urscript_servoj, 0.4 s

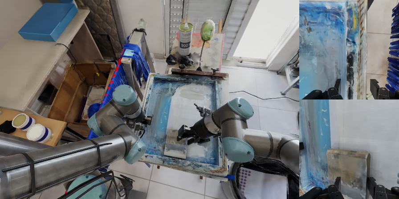R joints 93 -86 140 -132 -58 175, 298 10 43, -20 52 -83, 3 -84 -53, 53. L joints 58 -96 148 -145 -88 -37, 341 236 29, 7 1 -100, -8 100 0, 57. Camera 58 16 775, 49 24 -84, 25 -96 -13
servoj([1.6166, -1.5093, 2.4439, -2.3000, -1.0141, 3.0477]) # right
rq_move(100) # right
servoj([1.0072, -1.6756, 2.5824, -2.5331, -1.5277, -0.6373]) # left
rq_move(90) # left

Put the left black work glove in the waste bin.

servoj([1.5836, -1.5975, 2.4154, -2.1732, -1.0273, 3.0122]) # right
rq_move(0) # right
rq_move(91) # left
